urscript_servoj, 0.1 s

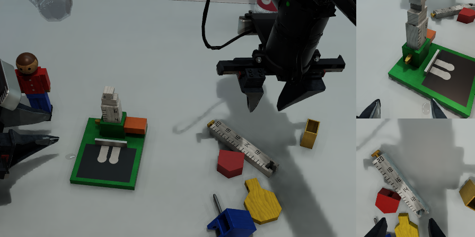R joints 22 132 126 -79 -5 9, 431 -120 101, 1 13 -99, 22 -97 -12, 39. L joints 6 110 50 10 59 48, 400 200 55, 41 -81 -41, -89 -45 1, 44. Camera -31 -29 623, 63 5 -77, 7 -100 0
servoj([0.3808, 2.2993, 2.1991, -1.3764, -0.0931, 0.1514]) # right
rq_move(141) # right
servoj([0.1078, 1.9285, 0.8725, 0.1792, 1.0235, 0.8313]) # left
rq_move(127) # left

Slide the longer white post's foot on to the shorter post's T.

servoj([0.4520, 2.3789, 2.2669, -1.3947, -0.0039, -0.1862]) # right
rq_move(139) # right
rq_move(124) # left
